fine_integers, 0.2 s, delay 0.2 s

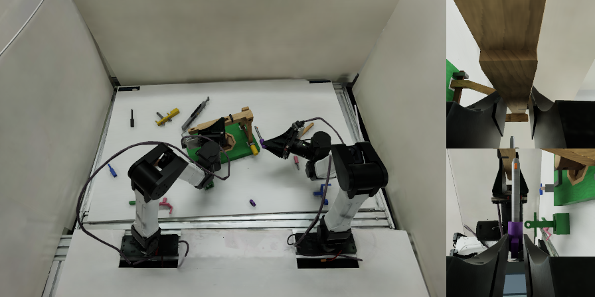R 326 -118 159, 48 87 -3, -1 -3 -100, 16. L 419 51 168, 100 4 1, -1 1 100, 24. Camera -191 23 964, 53 2 -85, -1 -100 -3
32597,-11829,15917,-15680,4029,-3932,1635,41940,5064,16823,11788,12404,12377,2369

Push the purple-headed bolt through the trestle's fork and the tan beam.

34022,-10649,16955,-15500,3558,-3840,0,41959,5068,16834,11787,12404,12379,0
